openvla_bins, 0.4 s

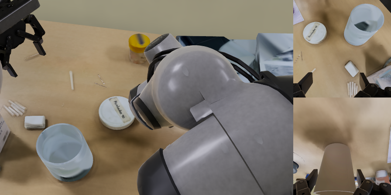R 217 124 927, 56 71 43, 46 -70 54, 75. L -289 -79 863, 28 75 60, -59 63 -51, 88. Camera 857, 6 -59 -81

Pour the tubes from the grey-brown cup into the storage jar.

128 128 128 128 128 127 66 128 128 128 128 128 128 255
